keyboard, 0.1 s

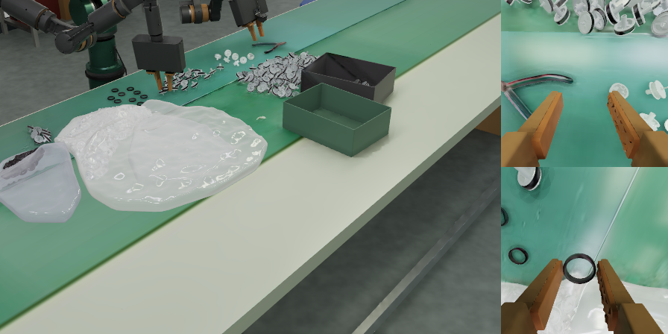R -250 758 1671, 7 100 7, 95 -5 -31, 24. L 26 750 2078, 29 95 -12, -60 8 -79, 32. Camera 826, 0 53 85, 100 0 0

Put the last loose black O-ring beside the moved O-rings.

R> a15 f12 w12 q6 j1 x4 L> x1
